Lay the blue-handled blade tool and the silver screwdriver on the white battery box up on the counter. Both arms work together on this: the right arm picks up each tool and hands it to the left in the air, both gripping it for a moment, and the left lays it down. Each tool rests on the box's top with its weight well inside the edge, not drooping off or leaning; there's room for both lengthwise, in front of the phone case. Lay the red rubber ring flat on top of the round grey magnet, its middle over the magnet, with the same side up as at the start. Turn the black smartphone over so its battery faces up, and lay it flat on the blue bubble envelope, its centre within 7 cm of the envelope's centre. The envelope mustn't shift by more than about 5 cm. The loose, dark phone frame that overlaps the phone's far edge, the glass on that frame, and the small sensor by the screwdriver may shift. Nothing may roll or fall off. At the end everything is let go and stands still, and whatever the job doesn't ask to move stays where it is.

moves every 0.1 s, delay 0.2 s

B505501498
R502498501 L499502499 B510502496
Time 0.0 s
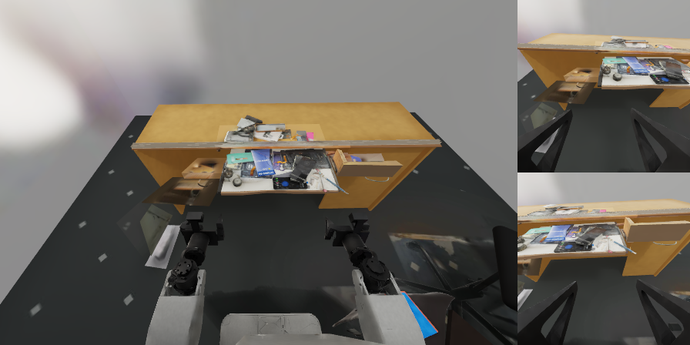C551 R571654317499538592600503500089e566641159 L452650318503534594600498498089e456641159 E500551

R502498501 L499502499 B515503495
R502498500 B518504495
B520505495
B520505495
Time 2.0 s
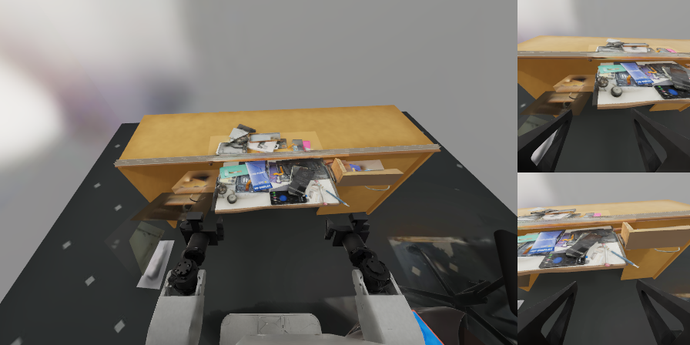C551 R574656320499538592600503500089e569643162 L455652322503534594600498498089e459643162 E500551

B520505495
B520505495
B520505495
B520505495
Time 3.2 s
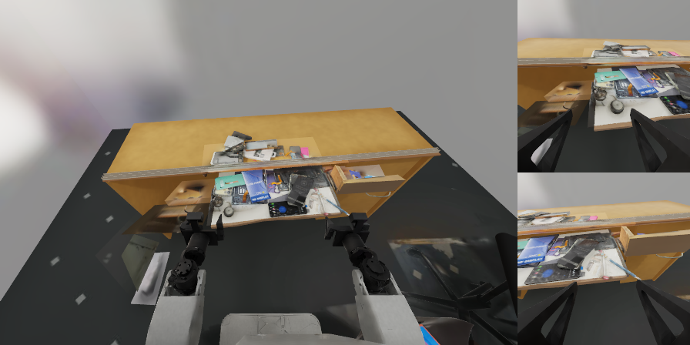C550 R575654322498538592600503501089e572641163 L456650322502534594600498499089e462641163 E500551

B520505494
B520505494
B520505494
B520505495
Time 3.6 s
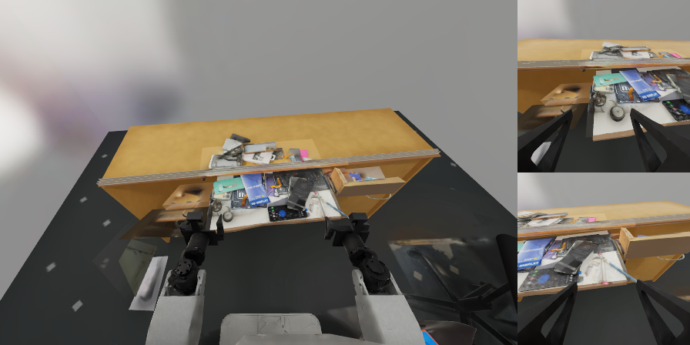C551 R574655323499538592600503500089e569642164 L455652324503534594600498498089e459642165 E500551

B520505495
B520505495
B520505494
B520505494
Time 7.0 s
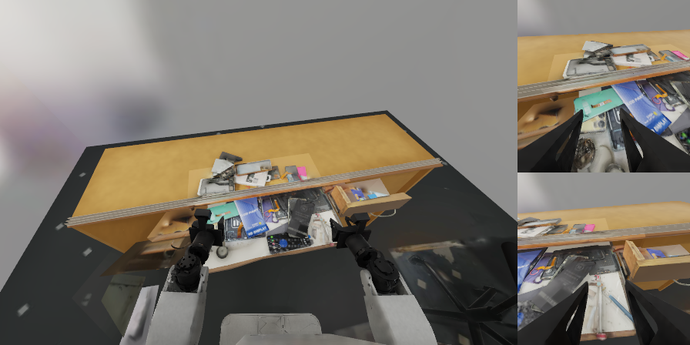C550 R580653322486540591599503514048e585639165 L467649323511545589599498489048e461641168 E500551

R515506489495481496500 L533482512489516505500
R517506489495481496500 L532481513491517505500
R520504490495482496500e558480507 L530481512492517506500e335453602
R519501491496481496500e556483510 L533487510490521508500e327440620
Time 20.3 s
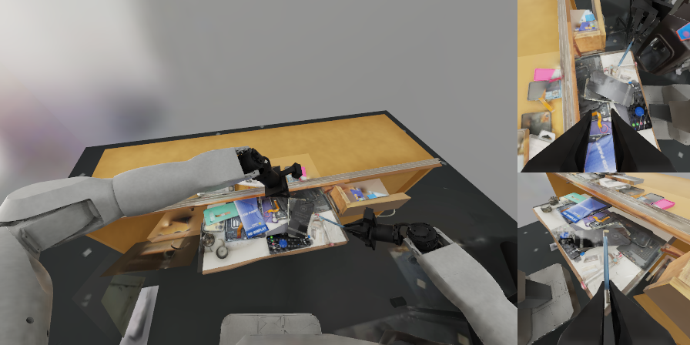C550 R583661319426557536544502590007e645621193 L532638341561579501502500400029e405583287 E500551

R484488517501493500500
R484487517501493499500
R480489515500490499500
R482491513501492500500
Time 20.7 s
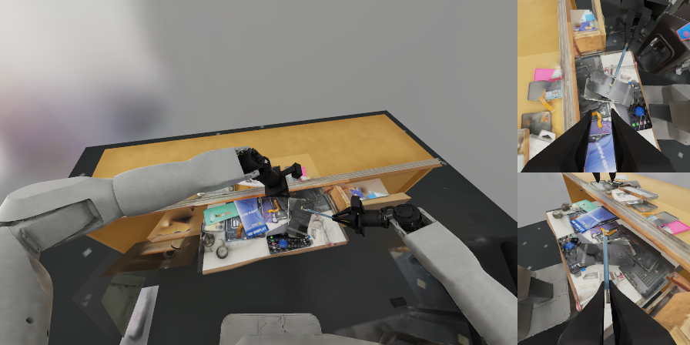C550 R574656325422556526532501595007e645623206 L532638341561579501502500400029e405583287 E500551

R482486519502492500500
R479487518501491500500
R480490514500492500500
R478485518501492501500
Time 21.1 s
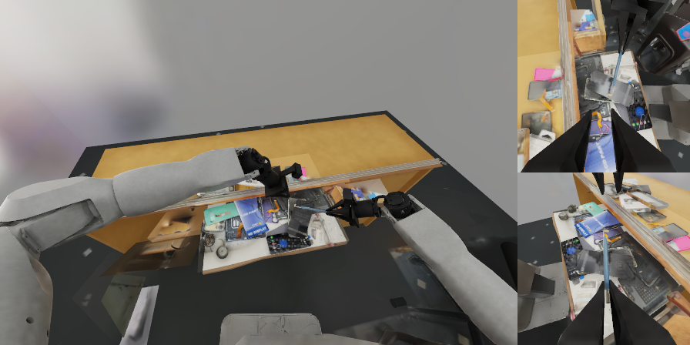C550 R567653330420558516520501598007e644624217 L532638341561579501501500400029e405583287 E500551

R478486517501491501500
R482490515501493500500
R483489514501495501500
R485492510500495501500
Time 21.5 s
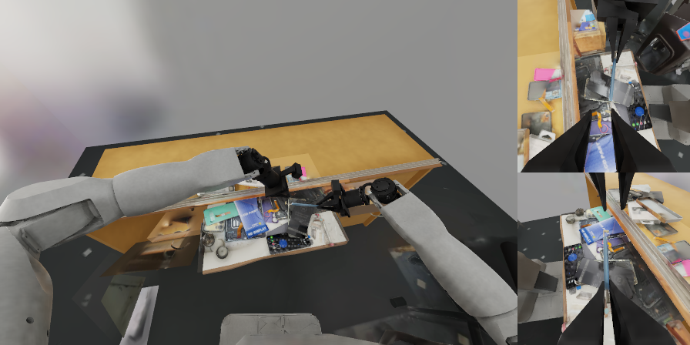C550 R559649335419558506509501600007e641625229 L532638341561579501502500400029e405583287 E500551

R486494510501495500500
R486493509501496501500
R489494507500497501500
R492496505
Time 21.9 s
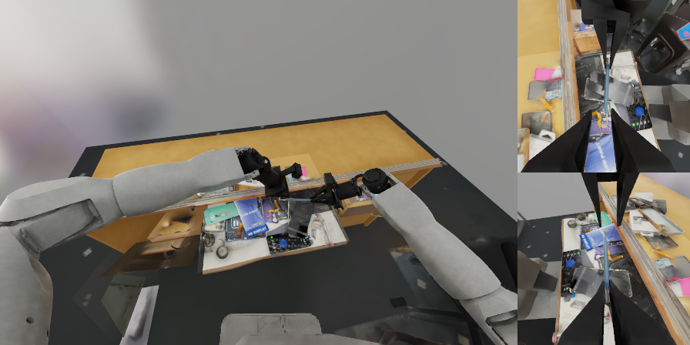C550 R554646338418558502503501600007e638625236 L532638341561579501502500400029e405583287 E500551

R493498503500498500500
R496502501
R498506501
R499509500
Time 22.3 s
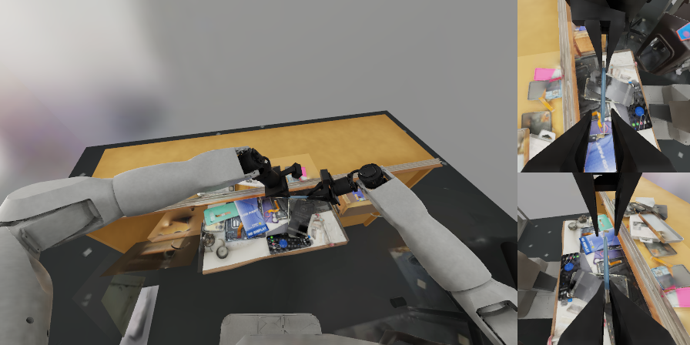C550 R551644340418557499499500600007e635626241 L532638341561579501502500400029e405583287 E500551

R498508499
R498504498
R498502498
R499502498
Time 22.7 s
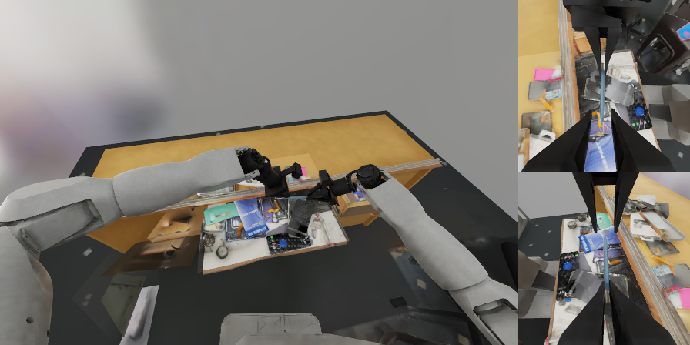C550 R550646341418558499499500600007e635626241 L532638341561579501502500400029e405583287 E500551

R499502499
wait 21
L504506499
L508511499
L511514498
L510514499
L507511500
L504507501
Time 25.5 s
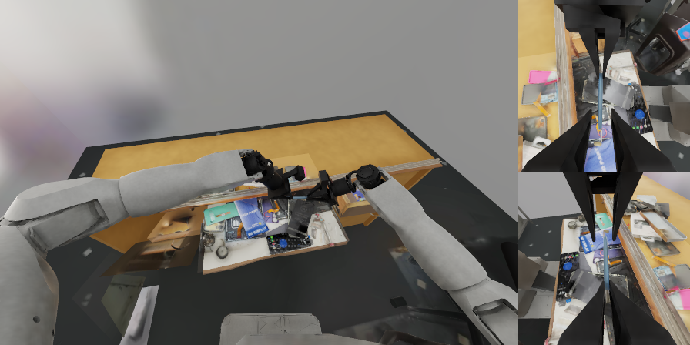C550 R550646341418557499499500600007e635626241 L535641340562579500501500400029e407584288 E500551

L504507501500501500500
L505508500
L506508500
L506507499
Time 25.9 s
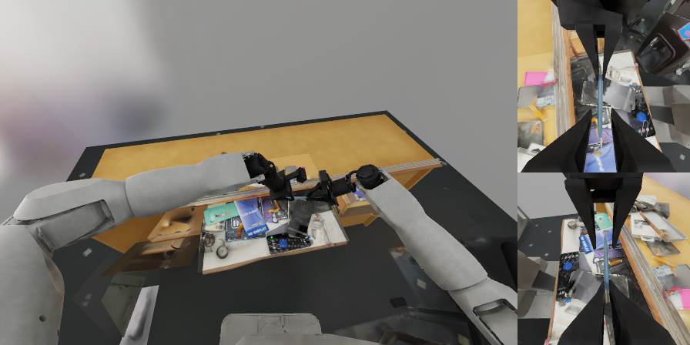C550 R550646341418557499499500600007e635626241 L536643340562579500500500400029e408585288 E500551

L504507499
L502506500
L501504500
L500502501
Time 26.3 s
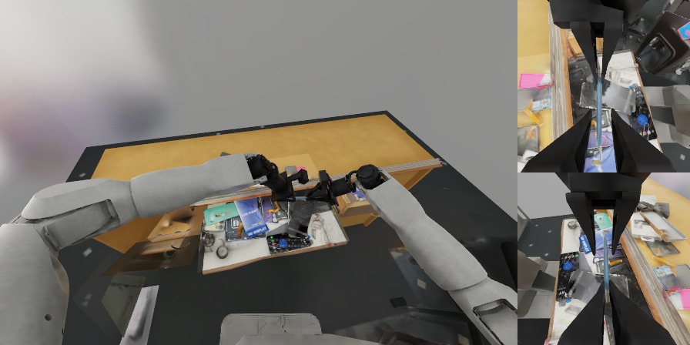C550 R550646341418557499499500600007e635626241 L538645340562579500500500400029e410586289 E500551

L500502501
L500502501
L500502501
L500502500
L500502500
hold
L500502500
L500502500
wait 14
L500502500500500500494
L500502500500500500494
L500502500500500500488
L500502500500500500488
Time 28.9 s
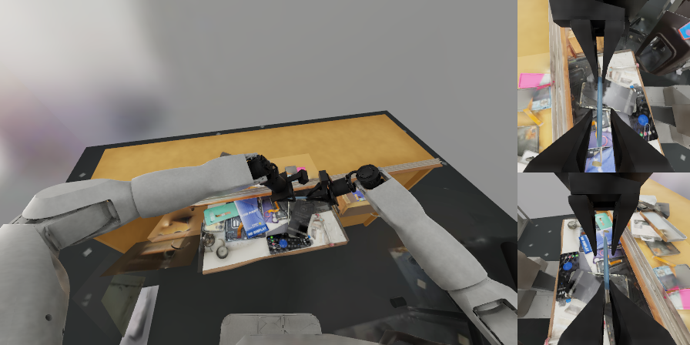C550 R550646341418557499499500600007e635626241 L538645340562579500500500400027e410586289 E500551

L500502500500500500489
L500501500500500500492
L501501499500500500494
L501501499500500500495
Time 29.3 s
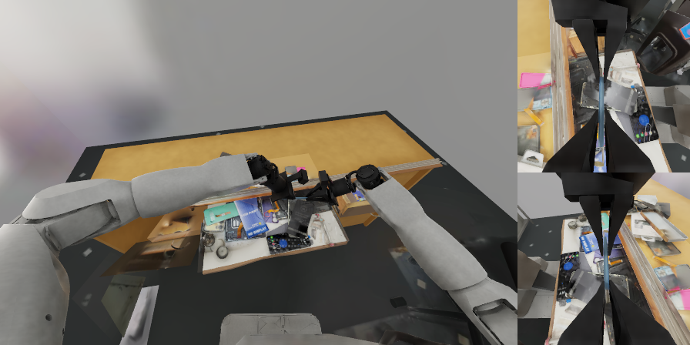C550 R550646340418557498499501600007e635626241 L538645340562579500500500400008e410586289 E500551

L500501499500500500495
L500502499500500500495
L500502500500500500504
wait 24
R500501500500500500531
R500501500500500500531
R500502499500500500522
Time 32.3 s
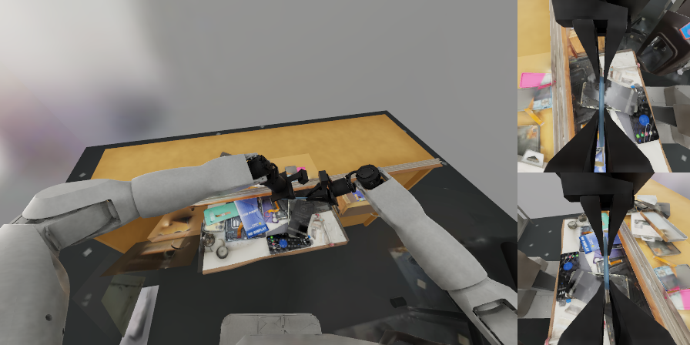C550 R550646341418557499499500600011e635626241 L538645340562579500500500400007e410587289 E500551

R500502499500500500505
R500502499
R500502499
hold
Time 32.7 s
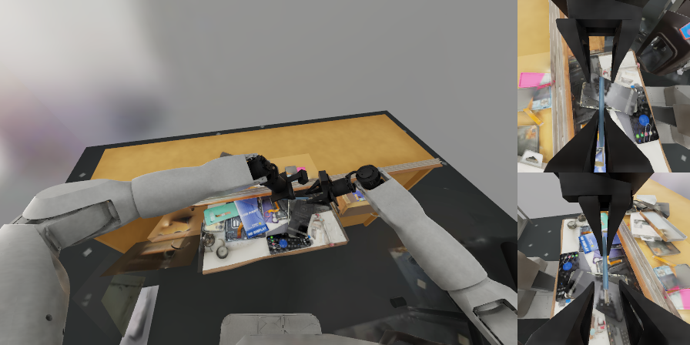C550 R550647341418557499499500600037e635626241 L538646340562579500500500400007e410587289 E500551

R500502500
hold
R508494500 L492501504
R516487500 L483501508
R519489498500504500500 L474500516502498500500
R520495497499510498500 L467499525504496500500
R514502491498511498500 L466499527505495500500
R507507487498510499500 L468498526505495500500
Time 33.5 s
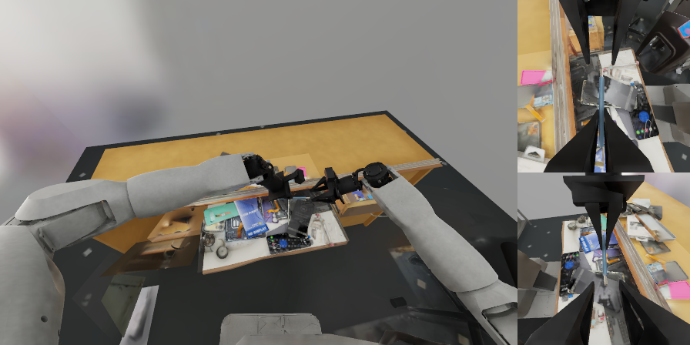C550 R555642341418557503503500600037e637625239 L534646342562578501500501400007e407586288 E500551

R505508489498511499500 L469496526505496500500
R504508489498512499500 L470496526505496499500
R505508489498512499500 L468496528505495500500e487502488
R504508489498512499500 L467497527505495500500e487503488
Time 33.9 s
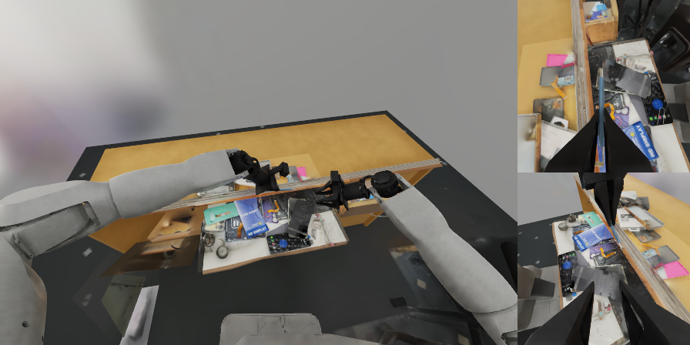C550 R558643338421559515520501598037e640625230 L522645351562578508505507400007e402583284 E500551

R503509489498512499500 L469500523504496500500
R502508489498512499500 L468505520503496500500
R502508489498513500500 L467502522504496500500
R503508489498512500500 L468500523504496500500
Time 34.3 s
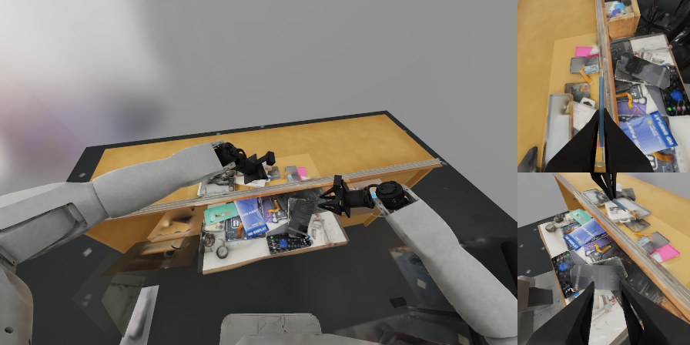C550 R561645336426561528537502593037e639627220 L511641362562576518511514402007e397582281 E500551

R503509487498514499500 L469505523504496500500
R504510487498517499500 L472511523504496500500e496509492
R504510485498518499500 L483514514503497500500e499511494
R503512484497518499500 L493517502
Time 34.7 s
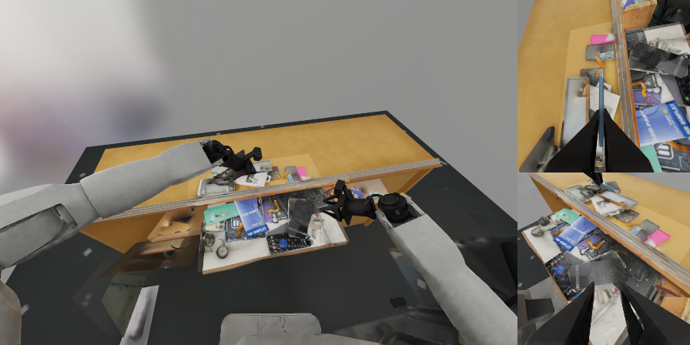C550 R564647333434563541555503584037e635631209 L500642370561575525516519403007e394581278 E500551

R503511484497519499500 L499517496
R504509486498519500500 L500512498
R504509485498519500500e466513468 L500507500
R504511485497519499500e464512470 L499504501
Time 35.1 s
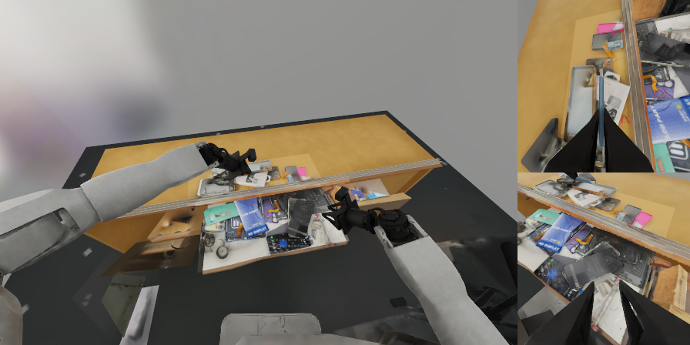C550 R567650328449566555575503566037e624636196 L496647373560575527518521404007e394584277 E500551

R504510485497518500500 L499502501
R504508487498518500500 L500502501
R506509485498518499500 L500502501
R511509485498520496500 L499503500
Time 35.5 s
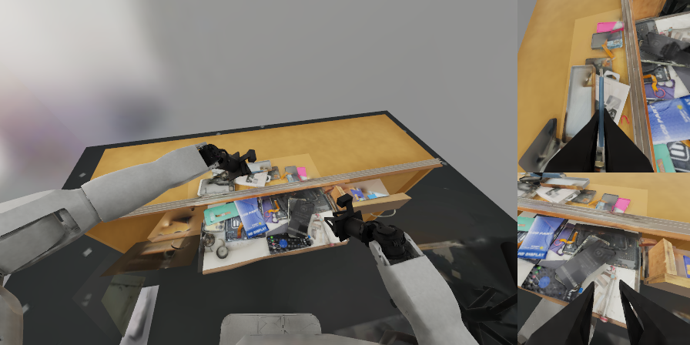C550 R569652324466568565590503543037e614639186 L496647373560575528518521404007e394584276 E500551

R507515485498518498500e489501482 L499502500
R500520486497514500500 L500502500
R500516491498509501500 L500502500
R499514497499504501500e505499498 L500502500
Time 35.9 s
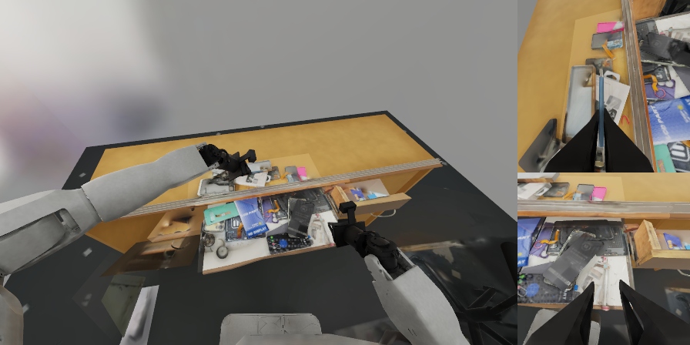C550 R573655320485570570597499522037e616637181 L496647373560575528518521404007e394584276 E500551

R499514499e521494504
R503513500 L500502500
R505507502
R501507502e517495506
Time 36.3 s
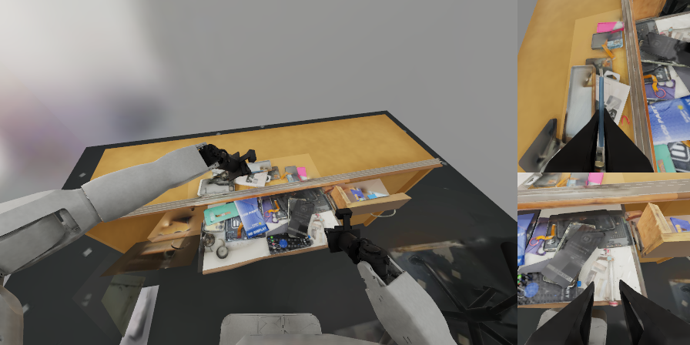C550 R572661317488572569599502515037e616636178 L496647373560575528518521404007e394584276 E500551

R501508502e522494507
R502510501
R503508502
R501507502e515495507
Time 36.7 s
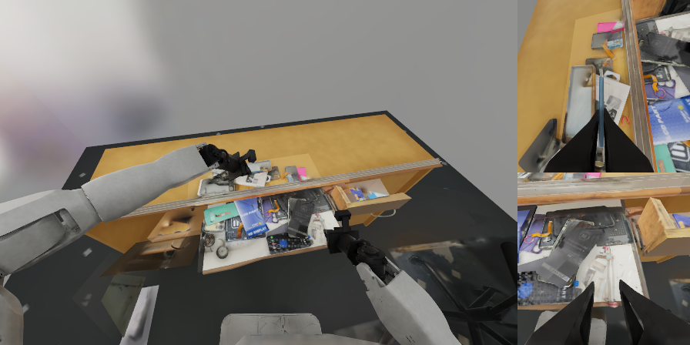C550 R572664317488572569599502515037e621634180 L496647373560575528518521404007e394584276 E500551

R501504502e515496506
R502502502
R504500503
R501500502
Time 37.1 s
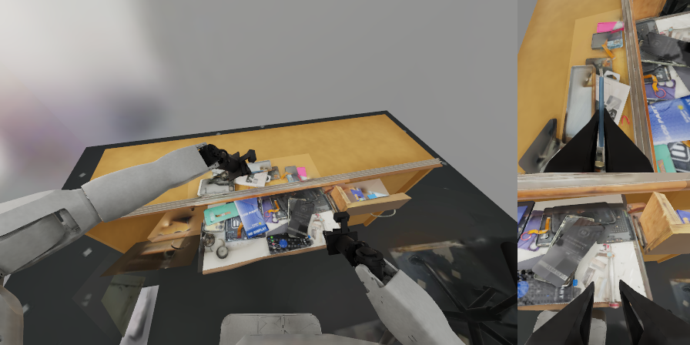C550 R572666316488572569599502515037e625633181 L496647373560575528518521404007e394584276 E500551

R501501502
R501500502
R501501502
hold
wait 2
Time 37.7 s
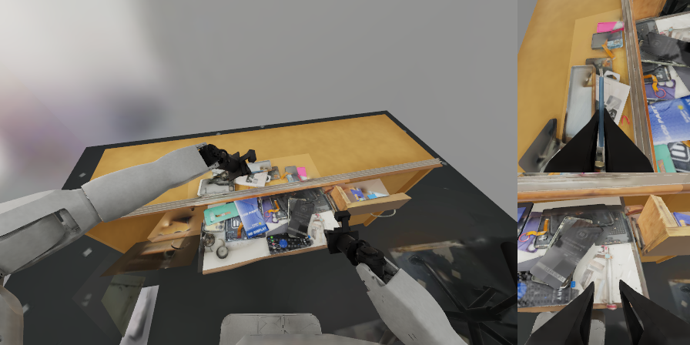C550 R572666317489571569599501515037e625632182 L496647373560575528518521404007e394584276 E500551

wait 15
L502508500500501500500
L504513500500502500500
L506515499
L506511498
L505508498
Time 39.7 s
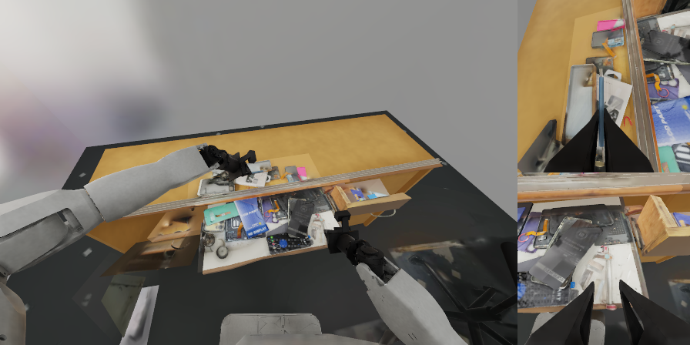C550 R572666317489571569599501515037e625632182 L496650373560575528518522404007e395585277 E500551

L503507500500501500500
L502509500
L502509499
L502509499
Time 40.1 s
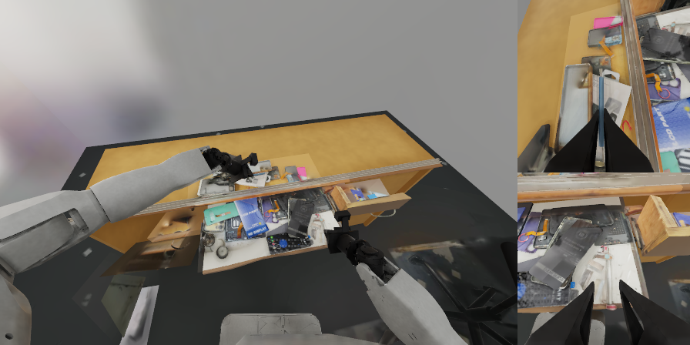C550 R572666317489571569599501515037e625632182 L497652373561575527517521404007e396586277 E500551

L501509499
L501507500
L501505499
L501503500
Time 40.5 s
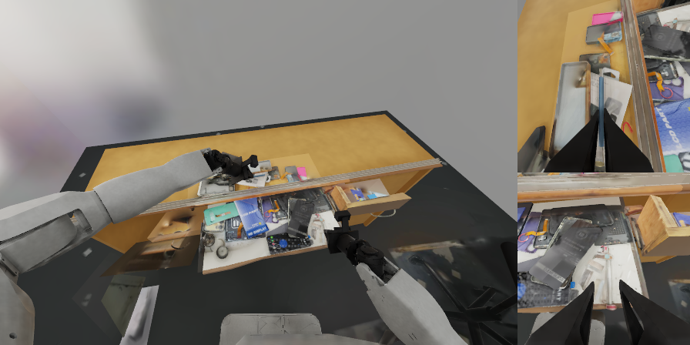C550 R572666317489571569599501515037e625632182 L498655373561575527516521404007e397587278 E500551

L501502500
L501502500
L501502499
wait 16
R500501500500500500494 L500501501500501500514
R500501500500500500494 L500501500500501500507
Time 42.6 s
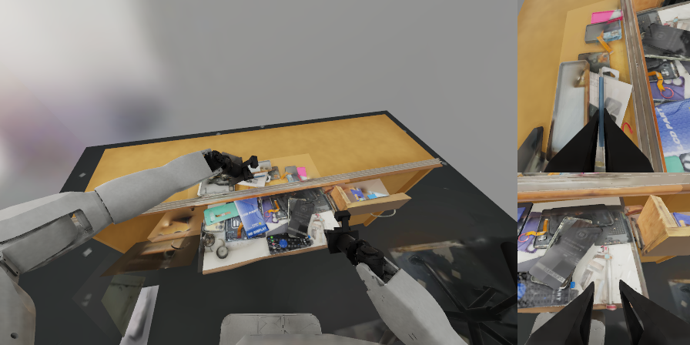C550 R572666317489571569599501515037e625632182 L498656373561575526516521404007e397587278 E500551

R500502500500500500488
R500501500500500500488
R500501500500500500490
L500502500
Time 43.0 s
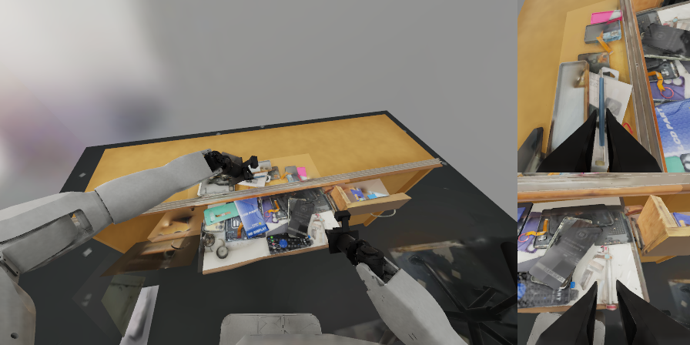C550 R572666317489571569599501515025e625632182 L498656373561575526516521404014e397587278 E500551

L500502500
L500502500
R500502500 L500502500
R500502500
hold
L500494499
L500486498
Re515495506 L505475493499500499500
Re519493508 L513467489498501498500
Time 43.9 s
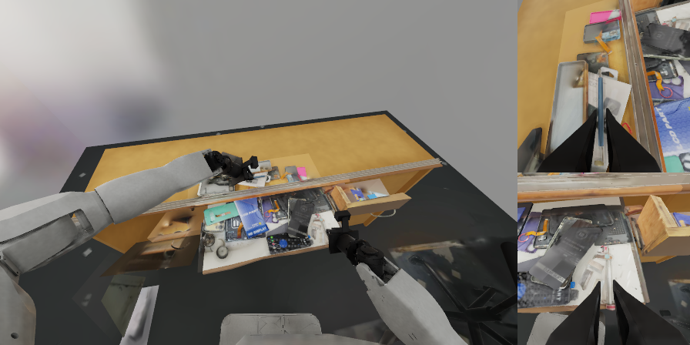C550 R572666317489571569599501515018e625632182 L498656372561575526515521403014e397587278 E500551

L512468490498501497500
L517477486498502497500
R499502499e515494507 L523487478497503497500
R499503499e519492509 L527490474496504497500
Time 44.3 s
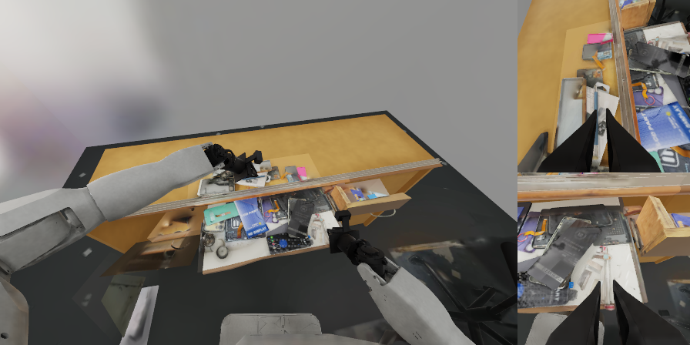C550 R573665317489571569599500515018e630630184 L503644368563574523514518403014e396584278 E500551

R501502499 L518495482497503498500e503510498
R504500502 L518495483496502497500e504512498
L523495477496503497500
R499502499e517492510 L528495472495504497500
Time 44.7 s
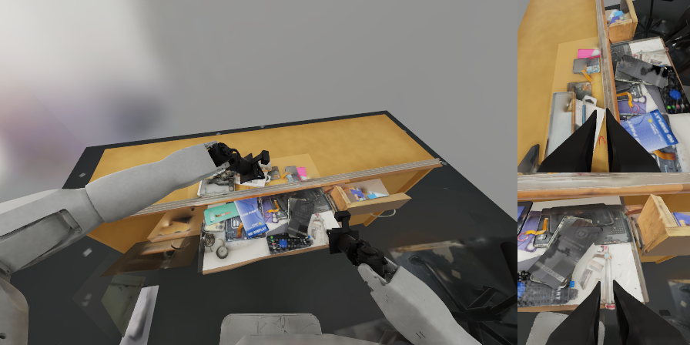C550 R573666317489571569599500515018e634628186 L510639361567572517511514402014e396585278 E500551

R498503499e519490511 L521495480497503497500
R501502500 L520494482497502497500
R505499503 L522494478496503497500
R499502499 L527491475495503497500
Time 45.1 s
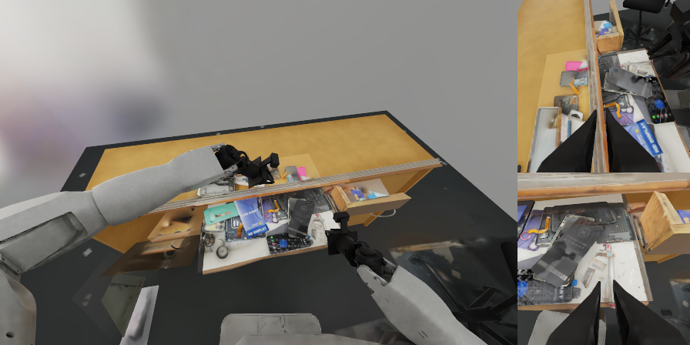C550 R571666316488572568599502516018e637627188 L519637354570571512507509401014e398587278 E500551

R497504498e513494507 L519494484497502497500e506511500
R500511499e515492508 L519498484497502497500e508513499
R505516501 L517504483497502498500
R510517503 L516506481497502498500
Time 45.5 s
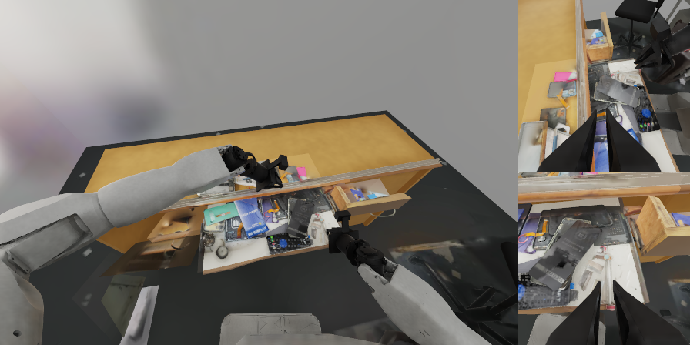C550 R573666317489571570599501514018e638626189 L526634347572569506504504400014e399589279 E500551

R505515501 L513504486497502498500
R502514500 L509504492
R501513500 L504506498
R502512500 L501507499
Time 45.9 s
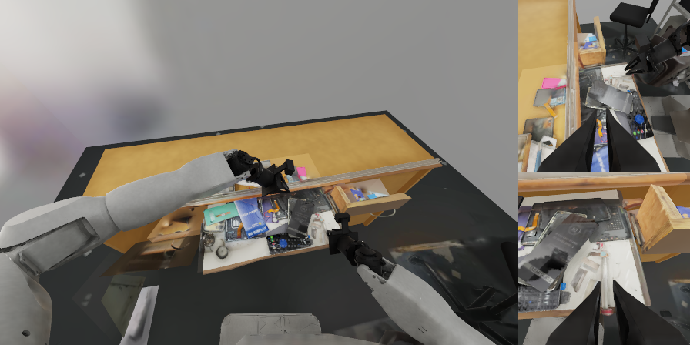C550 R574671318489571569599501515018e641624191 L532634341574567501501501400014e402592279 E500551

R502510500 L499508499
R501507500 L499506500
R500507500 L500506500
R500508500 L500507500
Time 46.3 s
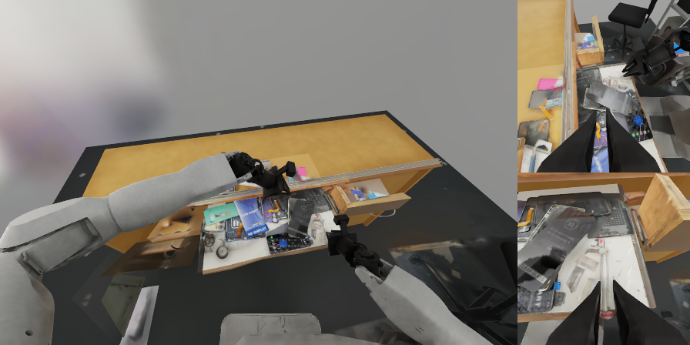C550 R575674318489571569599501515018e641624191 L533636340575567500501500400014e402593279 E500551

R500510500 L500508499
R500508500 L500506499
R499504500 L500504500
R499502500 L501502501
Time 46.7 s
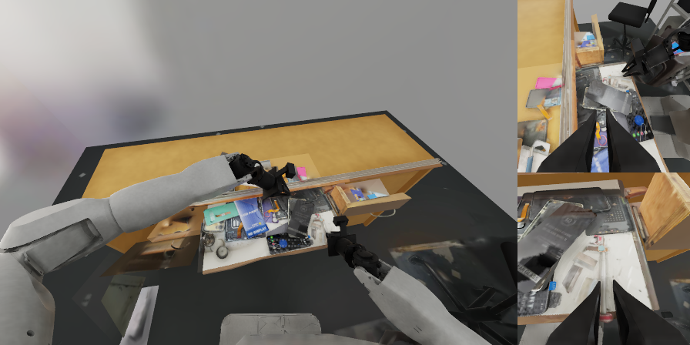C550 R575677318489571569599500515018e641624191 L533638340575567500501499400014e402593279 E500551

R499502500 L501502501
R499502500
R499502500
R500502499
R500502499
R500502500
